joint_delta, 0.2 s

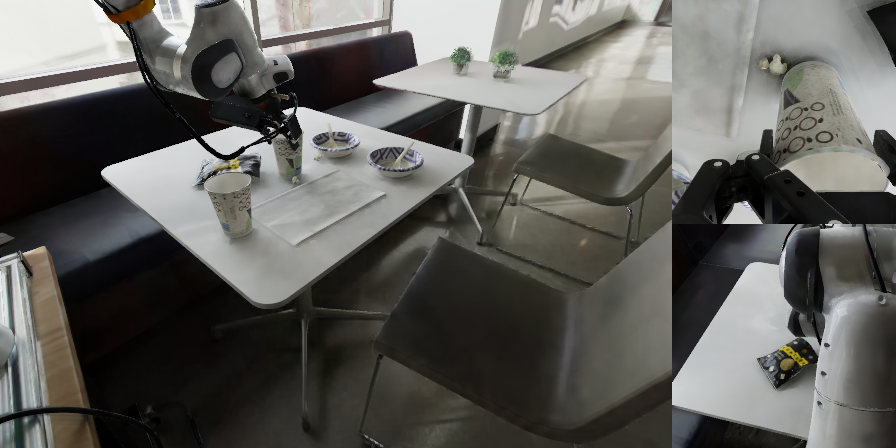R joints 17 30 1 -121 2 176 -4, 646 209 92, 39 13 -91, -33 95 0, 75. Camera 222 -534 442, 51 64 -57, 78 -63 -1

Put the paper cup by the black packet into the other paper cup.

R499425500475500445499499
